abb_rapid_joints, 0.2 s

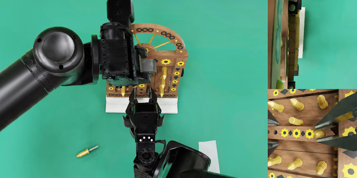R joints -41 -9 93 -66 -57 -22 -63, 562 36 87, 98 1 -18, 1 -100 1, 33. L joints -63 30 -67 -85 135 36 67, 543 40 200, 36 -24 -90, -1 -97 25, 11. Camera 140 55 832, 50 0 -86, 1 -100 0
T_ROB_R: MoveAbsJ [-41.2,-9.4,92.8,-65.6,-57.1,-22.2,-63.1], vmax, fine, tool0;
T_ROB_R: g_MoveTo 32.7;
T_ROB_L: MoveAbsJ [-62.6,30.2,-66.5,-85.5,135.2,35.7,67.2], vmax, fine, tool0;
T_ROB_L: g_MoveTo 10.5;

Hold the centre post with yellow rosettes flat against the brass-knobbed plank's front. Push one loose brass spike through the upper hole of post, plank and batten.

T_ROB_R: g_MoveTo 33.0;
T_ROB_L: MoveAbsJ [-63.0,29.7,-66.6,-84.2,135.1,36.2,66.7], vmax, fine, tool0;
T_ROB_L: g_MoveTo 8.1;
